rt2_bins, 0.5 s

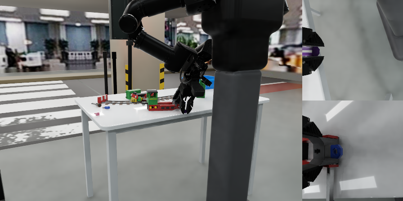R 295 113 48, 16 49 -86, -95 31 -1, 48. L 161 151 26, 32 -11 -94, 31 95 0, 17. Camera -729 828 344, 86 -46 -23, -47 -88 0

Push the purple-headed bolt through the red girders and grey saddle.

0 129 128 128 128 128 128 248 121 130 128 127 125 128 255
